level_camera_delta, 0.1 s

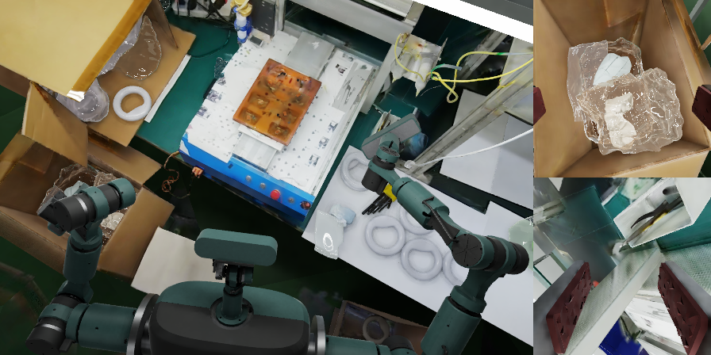R 368 1022 451, 33 75 57, -76 57 -31, 38. L -623 1169 265, -50 76 41, 63 -1 78, 86. Camera 1275, 0 96 28, 100 0 0

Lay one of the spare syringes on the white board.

R496476495488471468501 L500500500500500500499
